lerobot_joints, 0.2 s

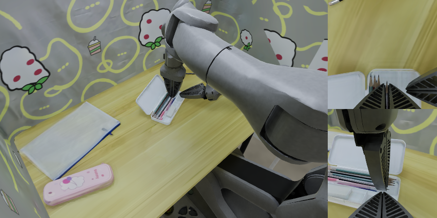R joints -86 -19 -11 -126 4 -41 24, 525 -30 26, 70 55 -46, 62 -79 0, 0. L joints -21 0 111 -52 -65 67 -37, 560 -1 19, 2 -3 -100, -90 -43 -1, 4. Camera 8 511 722, 53 -44 -73, -63 -77 1
{"right_j1.pos": -85.8, "right_j2.pos": -18.5, "right_j3.pos": -10.6, "right_j4.pos": -125.6, "right_j5.pos": 3.7, "right_j6.pos": -41.4, "right_j7.pos": 23.7, "right_grip.pos": 0, "left_j1.pos": -20.9, "left_j2.pos": 0.0, "left_j3.pos": 111.0, "left_j4.pos": -52.4, "left_j5.pos": -64.9, "left_j6.pos": 66.9, "left_j7.pos": -36.9, "left_grip.pos": 3}

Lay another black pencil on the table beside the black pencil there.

{"right_j1.pos": -85.8, "right_j2.pos": -18.5, "right_j3.pos": -10.7, "right_j4.pos": -125.5, "right_j5.pos": 3.7, "right_j6.pos": -41.4, "right_j7.pos": 23.7, "right_grip.pos": 0, "left_j1.pos": -22.5, "left_j2.pos": -0.9, "left_j3.pos": 113.4, "left_j4.pos": -51.9, "left_j5.pos": -67.9, "left_j6.pos": 66.3, "left_j7.pos": -36.5, "left_grip.pos": 0}
